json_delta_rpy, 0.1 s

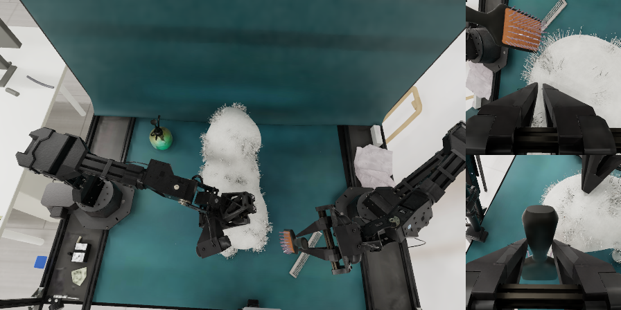R -149 -166 304, -11 84 -53, 96 23 16, 22. L -100 -29 277, -11 -64 -76, -22 76 -61, 0. Camera -256 8 1010, 43 1 -90, 5 -100 2

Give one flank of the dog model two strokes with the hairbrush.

{"right": {"position": {"x": -6.8, "y": 16.3, "z": 1.9}, "rotation": {"roll": -5.3, "pitch": 0.2, "yaw": 1.2}, "grip": 0.00}, "left": {"position": {"x": -4.1, "y": 1.0, "z": 13.3}, "rotation": {"roll": 0.4, "pitch": -2.4, "yaw": -1.8}, "grip": 0.23}}
